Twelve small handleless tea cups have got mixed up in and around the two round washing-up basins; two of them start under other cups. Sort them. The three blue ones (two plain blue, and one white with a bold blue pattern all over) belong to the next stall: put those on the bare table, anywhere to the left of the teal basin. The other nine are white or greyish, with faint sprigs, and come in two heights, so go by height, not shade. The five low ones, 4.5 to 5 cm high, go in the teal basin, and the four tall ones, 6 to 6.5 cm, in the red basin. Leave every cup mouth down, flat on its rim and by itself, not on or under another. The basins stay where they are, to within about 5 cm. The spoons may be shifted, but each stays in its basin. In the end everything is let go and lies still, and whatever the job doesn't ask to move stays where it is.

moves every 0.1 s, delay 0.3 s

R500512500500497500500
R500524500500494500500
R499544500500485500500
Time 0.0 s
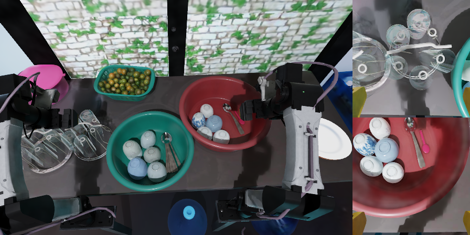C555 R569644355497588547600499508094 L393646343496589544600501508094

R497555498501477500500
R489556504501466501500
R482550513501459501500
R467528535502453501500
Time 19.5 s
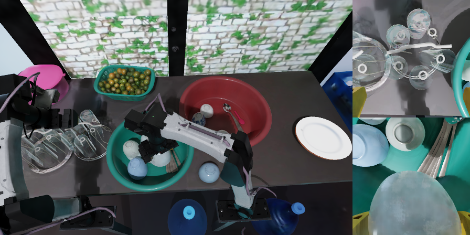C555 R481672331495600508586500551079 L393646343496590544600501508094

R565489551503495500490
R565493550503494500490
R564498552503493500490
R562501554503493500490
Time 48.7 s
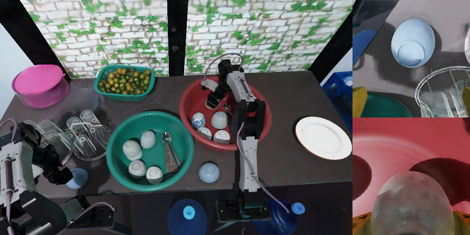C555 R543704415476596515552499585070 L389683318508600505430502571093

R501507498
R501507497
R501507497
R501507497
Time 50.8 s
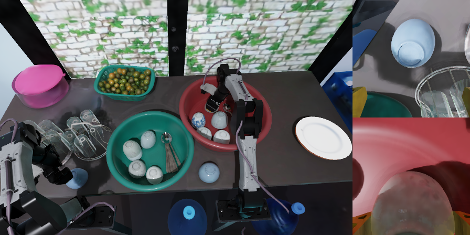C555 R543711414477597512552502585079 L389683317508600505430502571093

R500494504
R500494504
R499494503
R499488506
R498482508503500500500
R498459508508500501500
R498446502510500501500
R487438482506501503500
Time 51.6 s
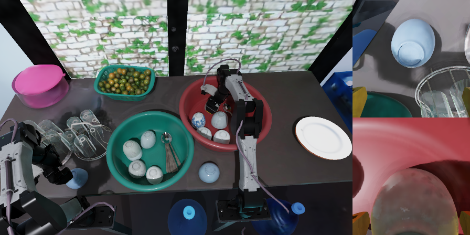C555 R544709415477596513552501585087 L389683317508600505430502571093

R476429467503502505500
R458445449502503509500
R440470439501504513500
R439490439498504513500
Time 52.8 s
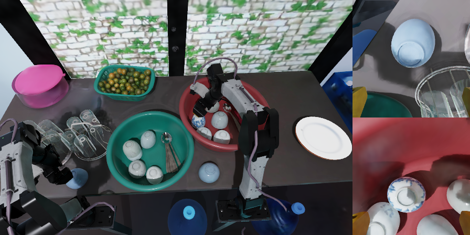C555 R524686394466591524556499583087 L389683317508600505430502571093

R495497495
R497498496
R499500497
R500501498
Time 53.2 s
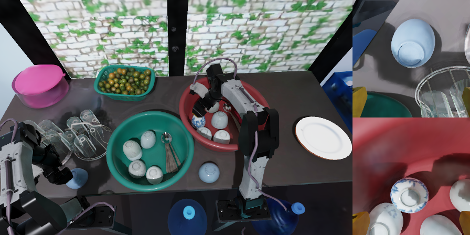C555 R523685393465591524557500582087 L389683317508600505430502571093

hold
hold
hold
hold
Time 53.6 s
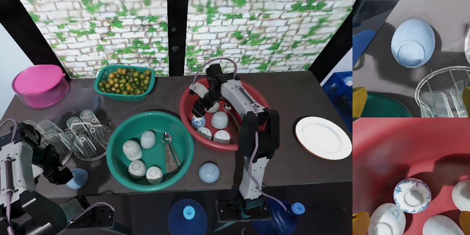C555 R523685392464590523557501582087 L389683317508600505430502571093

R501525499
R501548497
R502561496
R502560495
R500548500
R501545500497500499500
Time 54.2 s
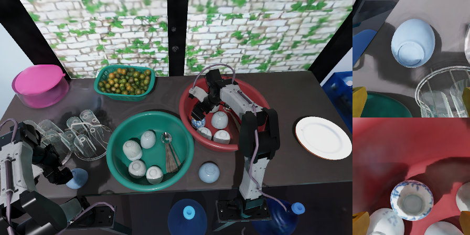C555 R522693392464590525557500582087 L389683317508600505430502571093

R501534500496500499500
R501525499496500499500
R501517500
R501516500
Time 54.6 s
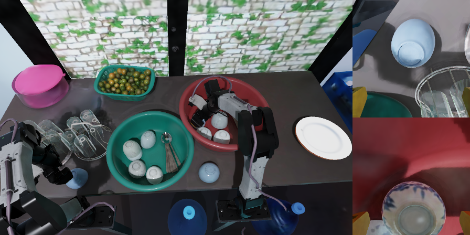C555 R522705391464589526557499582087 L389683317508600505430502571093

R500516500
R500515501
R501513500
R501509500
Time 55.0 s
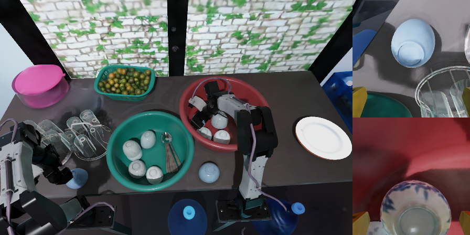C555 R523706391464590525557500582087 L389683317508600505430502571093

R500503501
hold
hold
hold
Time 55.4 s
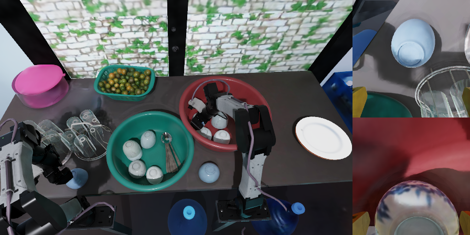C555 R523710391464591523557501582087 L389683317508600505430502571093

R501500500500500500460
R501500500500500500460
R501500500500500500460
R501500500500500500460
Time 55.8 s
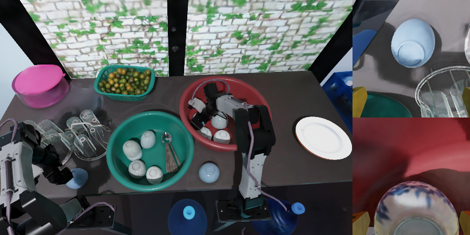C555 R523710391464590523557501582080 L389683317508600505430502571093

R501500500500500500460
hold
hold
R498477506504500501490
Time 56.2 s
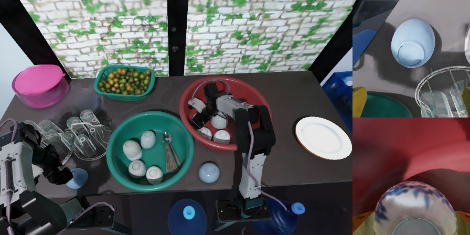C555 R522710391464590523557501582074 L389683317508600505430502571093

R497455511508500502490
R497436511508500502490
R497419513510500502490
R497398514512500503490
R497387512513500503490
R496388509511500503490
R495395507509500502490
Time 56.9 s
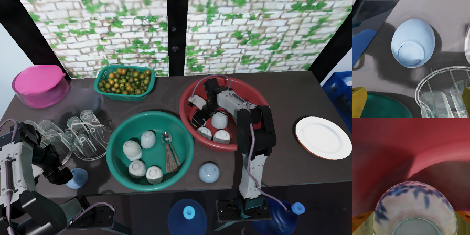C555 R523701390465592519557505582074 L389683317508600505430502571093

R474421486507500502490
R453453467504500501490
R437478446
R435477439502503500490
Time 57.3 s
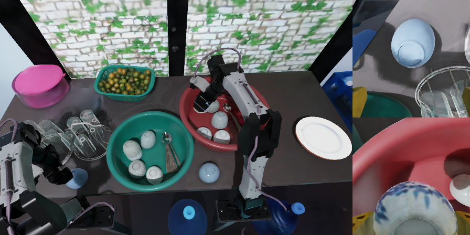C555 R522671390464591522557502582074 L389683317508600505430502571093

R440473440505507501490
R443472443506509502490
R444480445505510502490
R445488447504510501490
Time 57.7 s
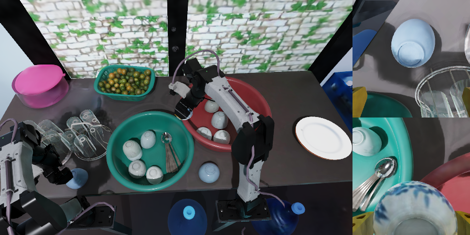C555 R503668377465592516551504586074 L389683317508600505430502571093

R451509453504510501490
R456527460504510502490
R473550472503510500490
R485561483503509499490
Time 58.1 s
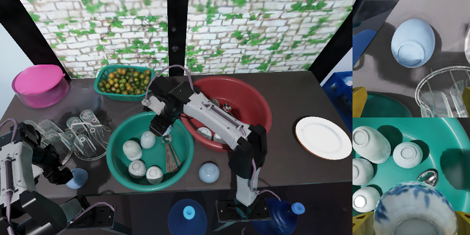C555 R477667354464592518551503586074 L389683317508600505430502571093

R497555494503508499490
R503547499503507498490
R503525502503505499490
R502508502503504499490
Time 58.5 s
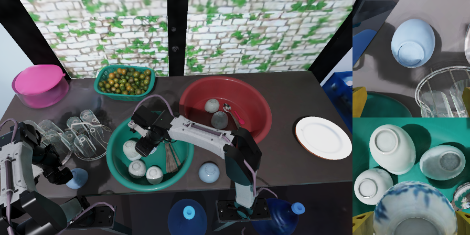C555 R465686343463591520554503584074 L389683317508600505430502571093

R499496503504503500490
R498492504504502501490
R498492504504502501490
R498492504504502501490
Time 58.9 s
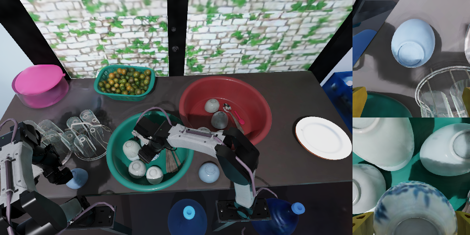C555 R466697342466592521557502582074 L389683317508600505430502571093

R498492503503501501490
R498493502
R498493502
R498493502
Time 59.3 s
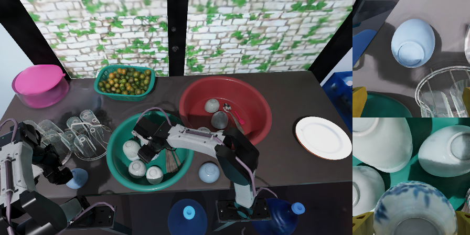C555 R466697343466591523558501582074 L389683317508600505430502571093

R498493501
R498493501
R498493501
R498493501
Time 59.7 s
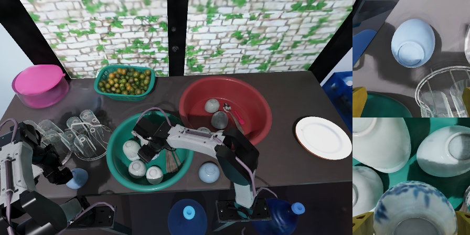C555 R466697343467591524558500581074 L389683317508600505430502571093

R498493501
R498493501
R498494501
R498494501
R499496500
R499499500
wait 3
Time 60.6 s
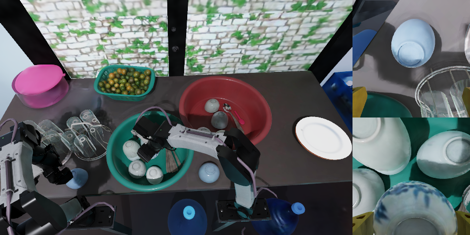C555 R466695343466591524558500581074 L389683317508600505430502571093

R501515499
R502530498
R507542496499500497490
R514553491496500493490
R512548493496500493490
R510547493496500492490
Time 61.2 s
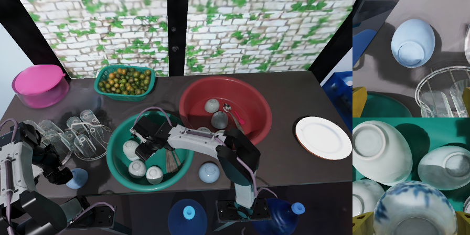C555 R463696345460588528558501581074 L389683317508600505430502571093

R512542493495500492490
R512537492495500492490
R512532492496500492490
R512530493496500492490
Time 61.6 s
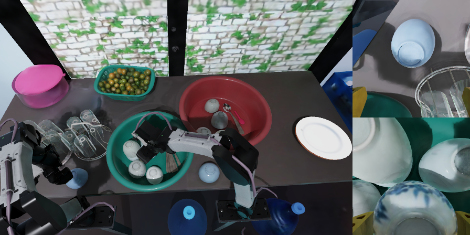C555 R463702345460587528558501581074 L389683317508600505430502571093

R512530493496500492490
R512530493496500493490
R511526493496500494490
R507516496498500496490
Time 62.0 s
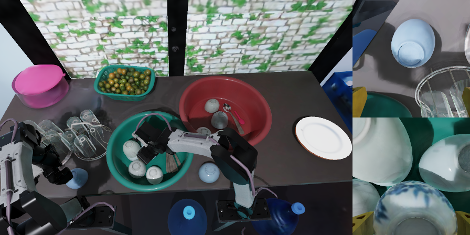C555 R463703345460588528558501581074 L389683317508600505430502571093

R501504499
hold
hold
R500501500500500500514
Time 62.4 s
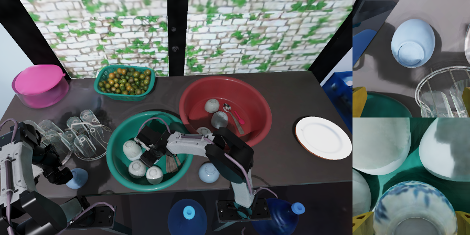C555 R466710343465591525558500581074 L389683317508600505430502571093

R500500500500500500510
R500501500500500500508
hold
hold
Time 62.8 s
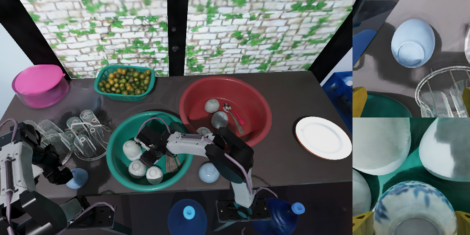C555 R466710343465591525558500581079 L389683317508600505430502571093

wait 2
R495479503502500503500
R490457506503500506500
R490438506504500506500
R488420507505500508500
R485406506505501509500
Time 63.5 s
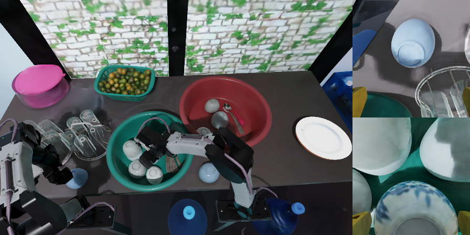C555 R466710343466591524558500581083 L389683317508600505430502571093

R482400506504501509500
R461419509503502508500
R443442511502503506500
R439479511500503502507
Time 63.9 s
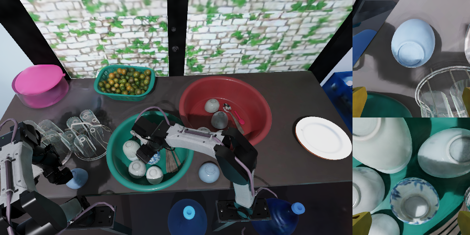C555 R465693343468592523558500581083 L389683317508600505430502571093

R448507508498503498507
R471507507499503499500
R486494507501503503500
R497484505502502504500
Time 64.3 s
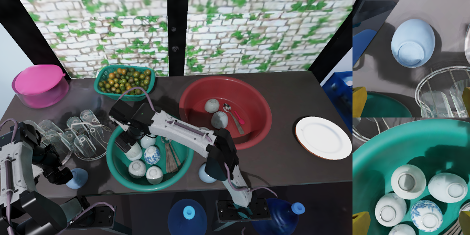C555 R449675346463589525558501581086 L389683317508600505430502571093

R499483504502502504500
R500485503502501503500
R500485504502501503500
R500486503502501503500
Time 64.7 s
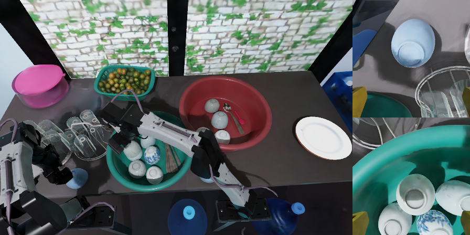C555 R442680347466591523559502581090 L389683317508600505430502571093

R501489502
R502492502
R502492501
R501492501
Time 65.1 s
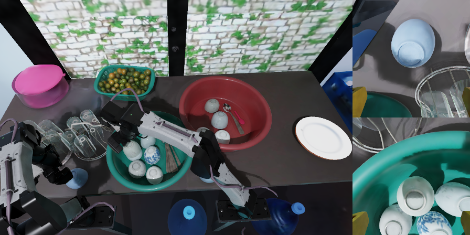C555 R441679347465591524559502580090 L389683317508600505430502571093

R501492500
R501493500
R501494500
R501496500
hold
R500503500
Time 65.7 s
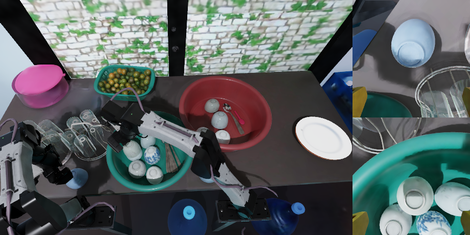C555 R442677347464590525560502580090 L389683317508600505430502571093

R500503500
R500503500
R500503500
R500503500
R500503500
R500503499
R500503499
R501527499498500496500
R503552499497500493500
R505566498495500490500
R506567498495500489500
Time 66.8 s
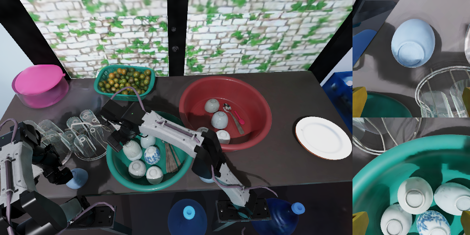C555 R442676347463590525560502580090 L389683317508600505430502571093

R501556500497500492500
R501557500497500493500
R504548498497500493500
R505536498497500493500
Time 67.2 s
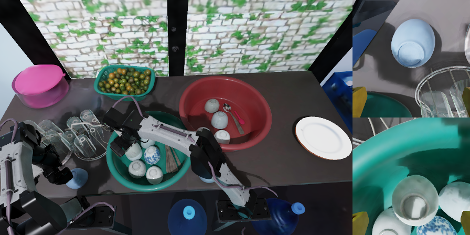C555 R442688347467591523560501580090 L389683317508600505430502571093

R504527498497500494500
R503525499498500495500
R503525499498500495500
R503525499498500495500
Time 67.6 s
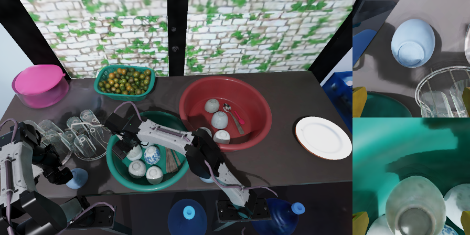C555 R442696347469592522560501580090 L389683317508600505430502571093

R503522499498500496500
R502515499499500497500
R501506500
hold
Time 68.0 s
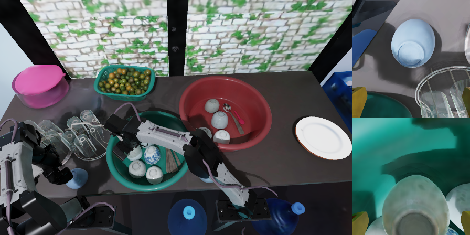C555 R442698347470593522560500580090 L389683317508600505430502571093

hold
hold
R500499500500500500460
R500500500500500500460
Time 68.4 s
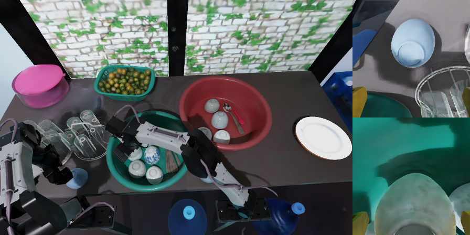C555 R443702347473594521560499580090 L389683317508600505430502571093

R500500499500500500460
R500499499499500500460
R500499499499500500460
R500499500499500500460
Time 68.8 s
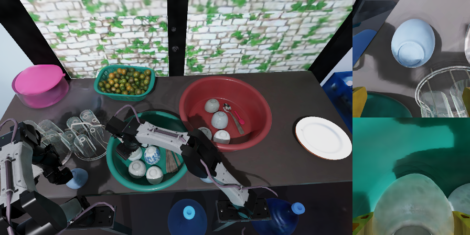C555 R443703347473594521560499580068 L389683317508600505430502571093

hold
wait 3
R496487502501500502490
R492475504501500503490
R492457504503500506490
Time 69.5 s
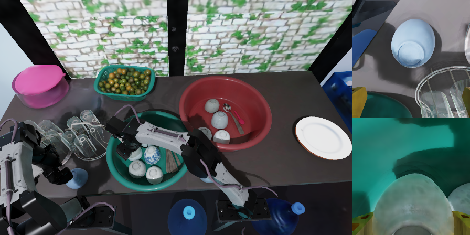C555 R443703347473594521560499580068 L389683317508600505430502571093

R491441504504500509490
R500424505505501511490
R507408507506501513490
R525403513507502512490
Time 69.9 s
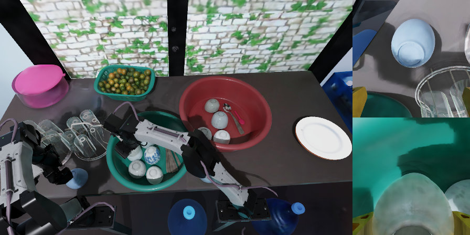C555 R443699347475595520560499580068 L389683317508600505430502571093

R540396520507503513490
R559413526506504509490
R571435529504504505490
R578459530501503500490
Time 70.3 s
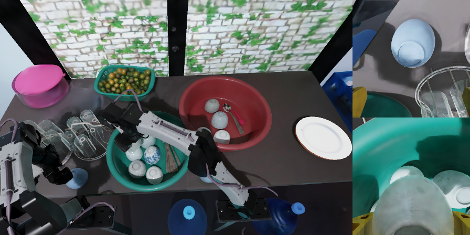C555 R448682349475595521562499579068 L389683317508600505430502571093

R579477530498501497490
R575485534499500498490
R573485536501500501490
R570482538503500503490
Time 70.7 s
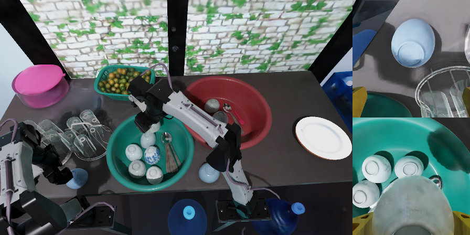C555 R472665360476594524569500572068 L389683317508600505430502571093

R566479541505499504490
R562484544505498504490
R558490547505498504490
R548510546505498503490
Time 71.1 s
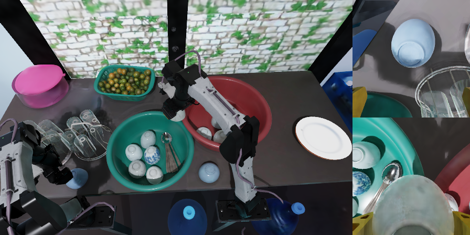C555 R495667373481596521574500567068 L389683317508600505430502571093

R539535544504497502490
R525560530501497501490
R517575515498497500490
R508568503497497500490
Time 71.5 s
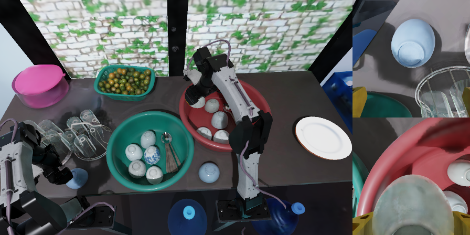C555 R519667393480594527579499561068 L389683317508600505430502571093

R502555497498497501490
R499529496
R499510497
hold
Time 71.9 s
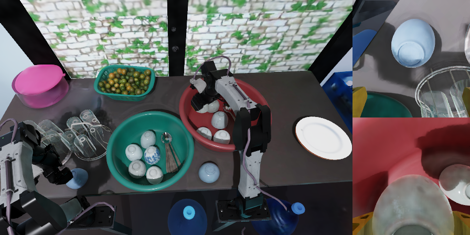C555 R525690400481594527580499561068 L389683317508600505430502571093

R499497500502498502490
R499497500502498502490
R499497500
R500496499
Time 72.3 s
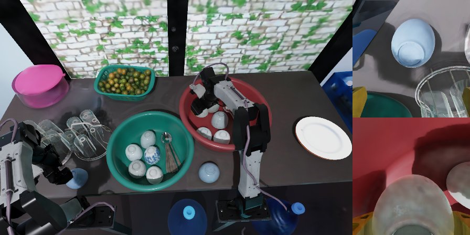C555 R525696399481595525579500561068 L389683317508600505430502571093

R499495500
R499494500
R500493500
R500493500
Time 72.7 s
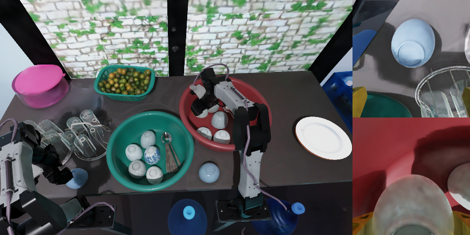C555 R525697399479595525579501562068 L389683317508600505430502571093

R500493501
R500492501
R500494501
R500496501
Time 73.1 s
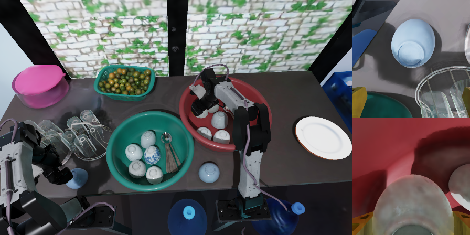C555 R525697398479594525578501562068 L389683317508600505430502571093

hold
hold
hold
R501515499
